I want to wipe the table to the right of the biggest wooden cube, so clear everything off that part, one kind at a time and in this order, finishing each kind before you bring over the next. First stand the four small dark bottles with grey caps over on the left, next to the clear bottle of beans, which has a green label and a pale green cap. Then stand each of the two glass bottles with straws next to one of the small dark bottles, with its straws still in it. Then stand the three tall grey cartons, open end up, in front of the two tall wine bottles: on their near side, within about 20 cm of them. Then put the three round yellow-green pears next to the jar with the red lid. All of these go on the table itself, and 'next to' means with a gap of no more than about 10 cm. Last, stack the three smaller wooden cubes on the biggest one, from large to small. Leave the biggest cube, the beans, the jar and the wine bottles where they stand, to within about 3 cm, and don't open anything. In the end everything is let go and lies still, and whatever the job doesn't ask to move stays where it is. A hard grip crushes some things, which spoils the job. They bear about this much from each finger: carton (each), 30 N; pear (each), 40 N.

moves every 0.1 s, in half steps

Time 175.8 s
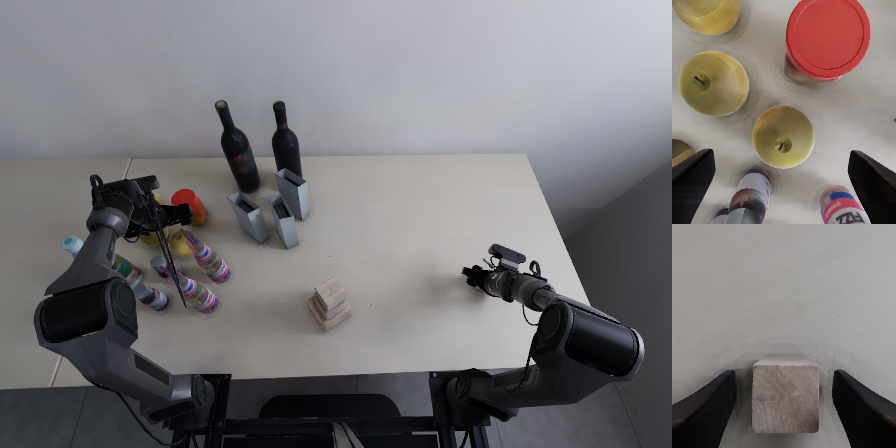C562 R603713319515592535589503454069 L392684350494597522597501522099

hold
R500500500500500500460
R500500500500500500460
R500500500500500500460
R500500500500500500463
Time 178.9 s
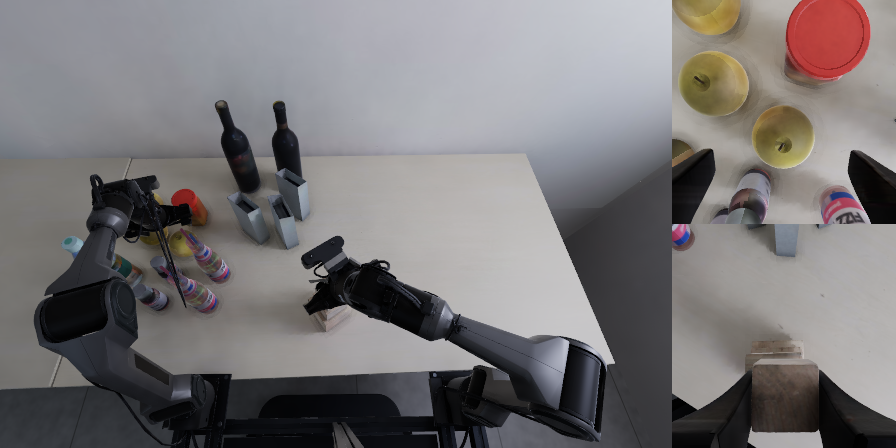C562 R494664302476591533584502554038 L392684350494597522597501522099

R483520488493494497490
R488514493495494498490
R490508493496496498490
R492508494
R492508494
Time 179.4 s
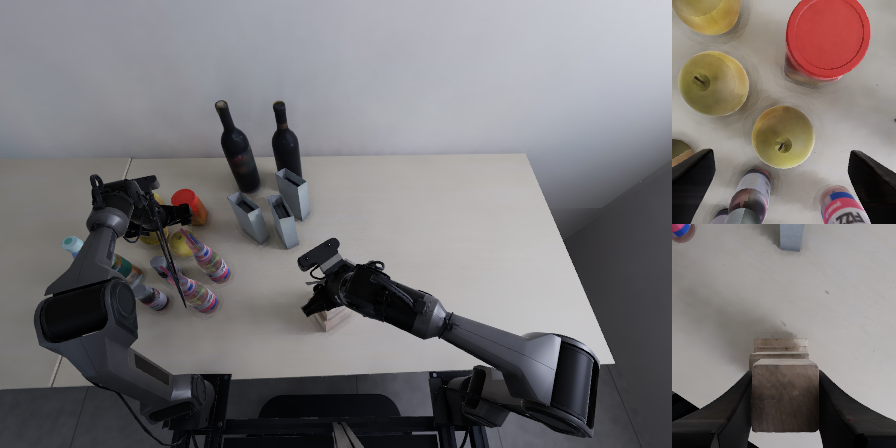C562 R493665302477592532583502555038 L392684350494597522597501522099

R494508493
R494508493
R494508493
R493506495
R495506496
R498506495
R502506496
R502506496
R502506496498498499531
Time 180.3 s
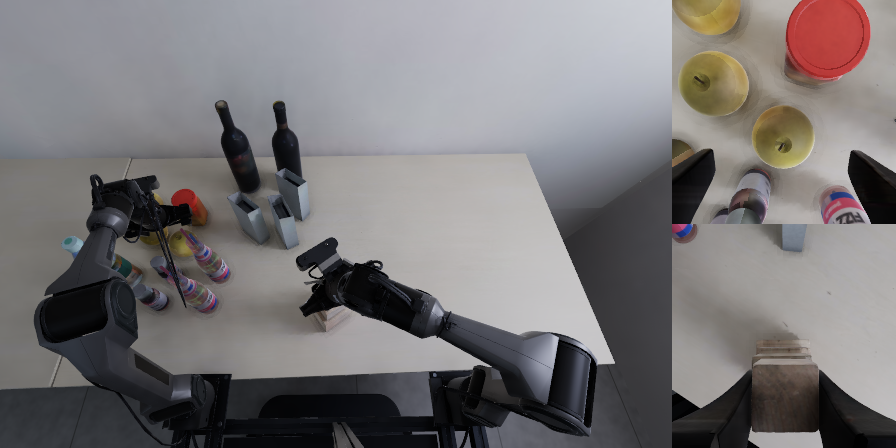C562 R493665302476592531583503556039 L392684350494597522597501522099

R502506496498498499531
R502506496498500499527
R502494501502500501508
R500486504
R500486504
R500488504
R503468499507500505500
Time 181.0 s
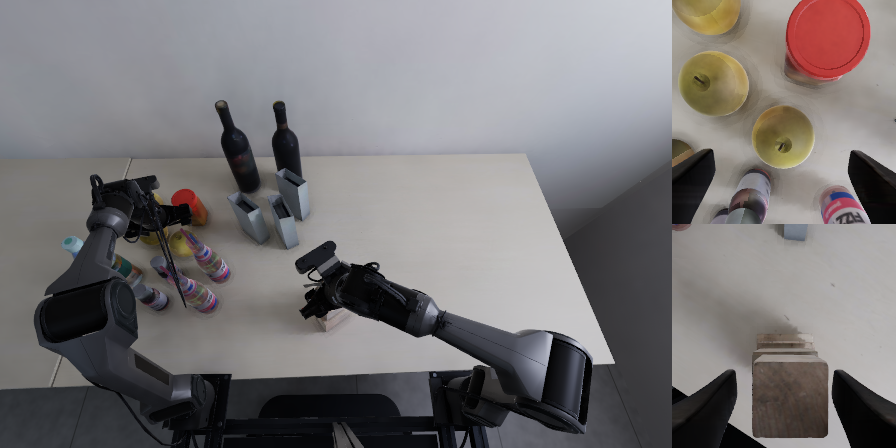C562 R493668301478593529583503556068 L392684350494597522597501522099

R508448492511500509500
R517422492515498511500
R526406491517496512500
R534400506519488512500
R540400518521482511500
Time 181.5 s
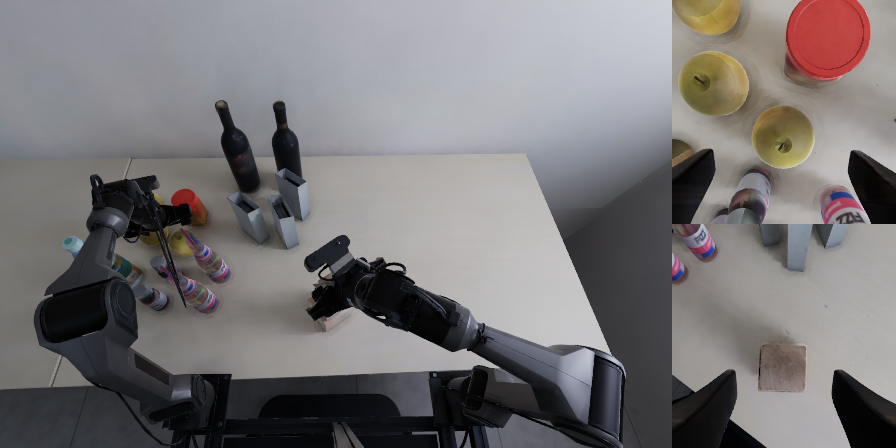C562 R496652300468587537580504560068 L392684350494597522597501522099

R547398532522476514500
R550394535523472517500
R541412531520474515500
R526430525518478514500
R506474522509486508500
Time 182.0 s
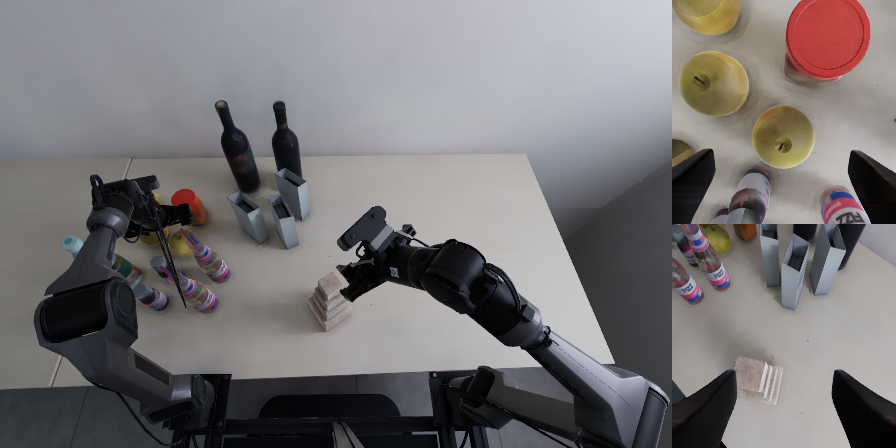C562 R504635307454578542569502572068 L392684350494597522597501522099

R490508522503492503500
R488514517
R491516511
R493514506
R494510504
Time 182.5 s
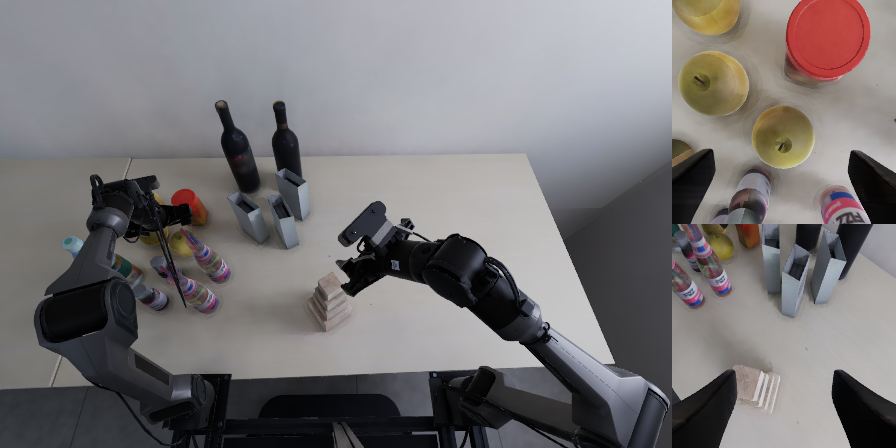C562 R503635309452577542567501574068 L392684350494597522597501522099

R497510503
R497510503
R497508503
R497504503
R499502502
hold
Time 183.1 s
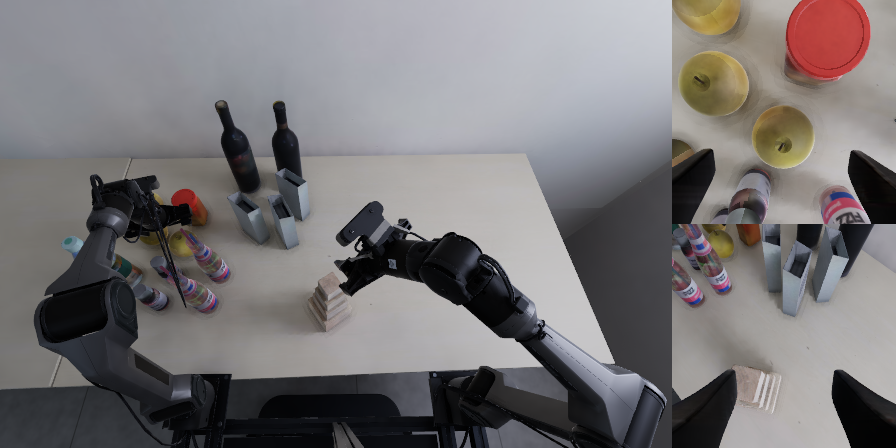C562 R503636309452577542567502574068 L392684350494597522597501522099

hold
hold
hold
hold
hold
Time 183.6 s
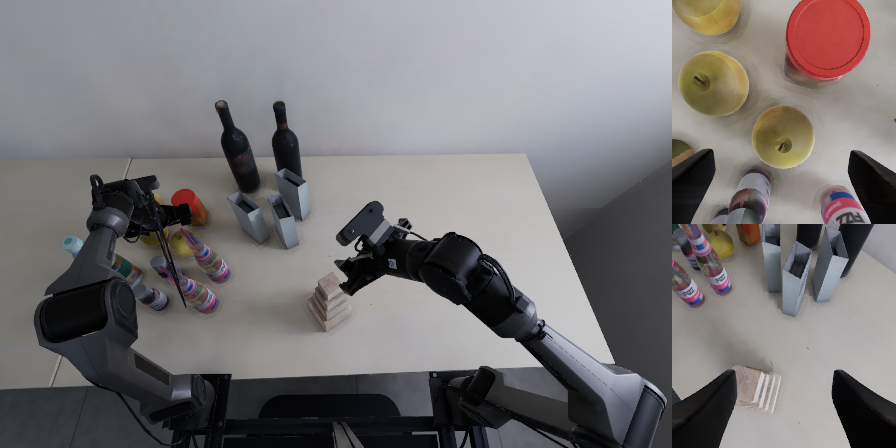C562 R503636309452577542567502574068 L392684350494597522597501522099

hold
hold
hold
hold
hold
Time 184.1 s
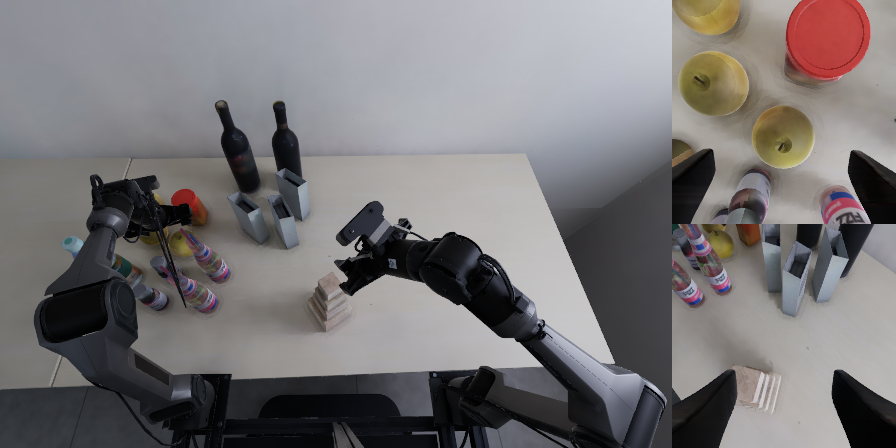C562 R503636309452577542567502574068 L392684350494597522597501522099

done
